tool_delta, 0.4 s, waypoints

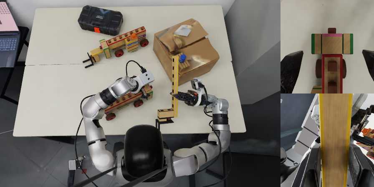R 133 793 261, -95 -29 10, -20 83 51, 31. L 9 891 329, 46 86 22, 44 0 -90, 81. Camera 1034, -1 95 32, 100 1 0

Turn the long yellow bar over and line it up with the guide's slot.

R500500500500500500469 L498500533500499500501
